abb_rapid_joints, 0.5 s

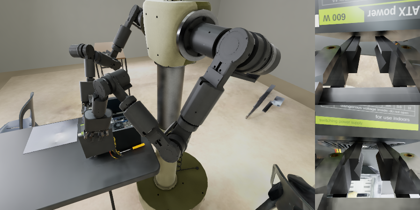R joints -55 92 56 -94 28 102 -47, 472 -40 342, 18 33 -92, 98 0 20, 19. L joints -111 -96 142 -109 -18 100 30, 473 82 337, 19 -39 -90, -98 0 -20, 20. Torso joints 370. Base. Camera 436 673 876, -34 -75 -56, -91 41 0
T_ROB_R: MoveAbsJ [-55.4,92.3,55.9,-94.1,27.7,101.8,-47.4], vmax, fine, tool0;
T_ROB_R: g_MoveTo 19.0;
T_ROB_L: MoveAbsJ [-111.1,-95.6,142.4,-109.2,-17.7,100.2,30.5], vmax, fine, tool0;
T_ROB_L: g_MoveTo 20.4;
Set_torso [369.8];
Set_base [0.0,0.0,0.0];

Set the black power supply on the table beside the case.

T_ROB_R: MoveAbsJ [-53.5,92.4,57.3,-89.7,28.3,100.0,-49.8], vmax, fine, tool0;
T_ROB_R: g_MoveTo 19.6;
T_ROB_L: MoveAbsJ [-113.7,-96.3,140.4,-104.2,-19.5,97.9,32.6], vmax, fine, tool0;
T_ROB_L: g_MoveTo 20.3;
Set_base [0.0,-0.1,0.0];
